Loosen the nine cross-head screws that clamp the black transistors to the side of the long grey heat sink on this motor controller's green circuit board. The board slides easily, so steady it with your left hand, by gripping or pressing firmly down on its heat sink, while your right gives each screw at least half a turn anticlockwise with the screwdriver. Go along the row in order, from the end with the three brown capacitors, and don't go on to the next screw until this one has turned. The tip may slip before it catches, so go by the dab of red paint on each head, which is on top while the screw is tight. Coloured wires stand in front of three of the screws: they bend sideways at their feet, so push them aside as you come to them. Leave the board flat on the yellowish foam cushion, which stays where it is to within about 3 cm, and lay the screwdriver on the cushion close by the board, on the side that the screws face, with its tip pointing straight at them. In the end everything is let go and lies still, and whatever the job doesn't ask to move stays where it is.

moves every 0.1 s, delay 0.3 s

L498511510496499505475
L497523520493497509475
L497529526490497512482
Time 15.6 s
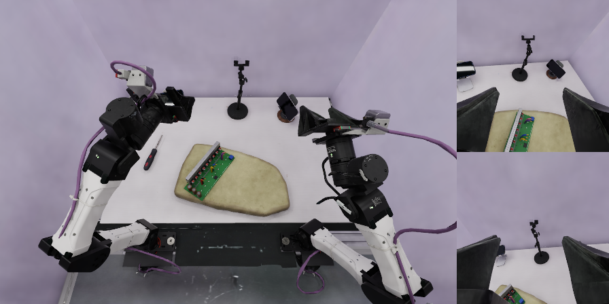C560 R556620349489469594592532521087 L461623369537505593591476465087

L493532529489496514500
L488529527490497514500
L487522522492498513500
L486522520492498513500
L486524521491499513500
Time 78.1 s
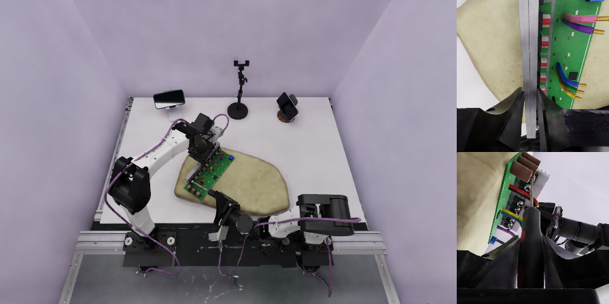C560 R489715328425522562460409485028 L470721370518596522579499439016

R510498492497501503490 L486539460478499510490
R512498491496501503490 L486540460478499510490
R513498491496501503490 L486539460478499510490
R513503495490504506490 L486541460477499511490
R512510499485506507490 L486541460477499511490
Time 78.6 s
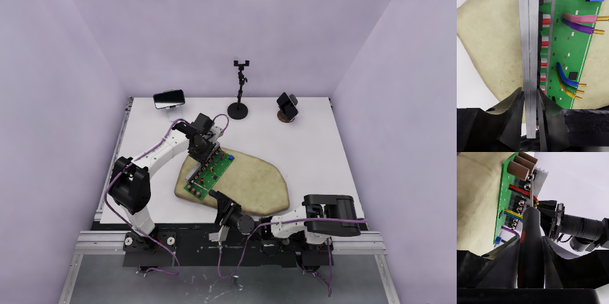C560 R490713326424522561465407489028 L470721370518596522579499439016

R510515500472510513490 L486541460477499511490
R509515500461513520490 L486539461478499510490
R508510500452515527490 L486539461478499510490
R507507500448517532490 L486539461478499510490
R507511499445517532490 L486540460478499510490
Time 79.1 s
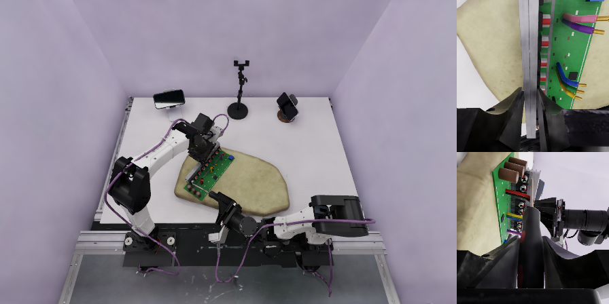C560 R491713325424522560480403510028 L470721370518596522579499439016

R507516499444516532490 L486540460477499510490
R506517498443515531490 L486540460477499511490
R505516496443515532490 L486541460477499511490
R503512494451512527490 L486540461478499510490
R501509493459510523490 L486540460478499510490
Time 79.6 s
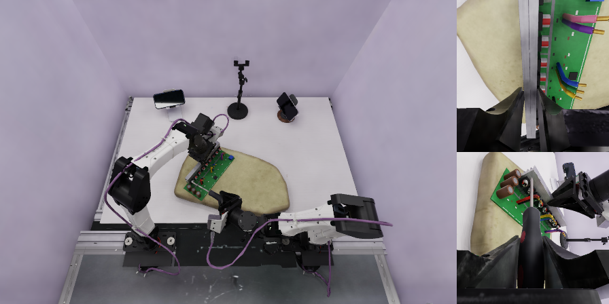C560 R492713325424526560526428564028 L470721370518596522579499439016

R500508493454511527490 L486539461478499510490
R500507494445514533490 L486540460477499511490
R501505495437516539490 L486541460477499511490
R501505493433517542490 L486540460478499510490
R502508489430516543490 L486540460478499510490
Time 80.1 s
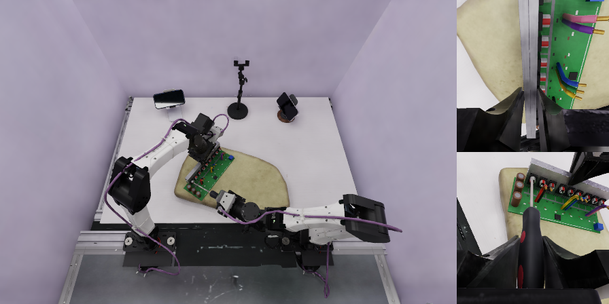C560 R492716324423530556554485583028 L470721370518596522579499439016

R502511487429516544490 L486539460478499510490
R501508488429516546490 L486541460477499511490
R500502490429517548490 L486541460477499511490
R499500492429518548490 L486541461477499511490
R500499494429518548490 L486539461478499510490
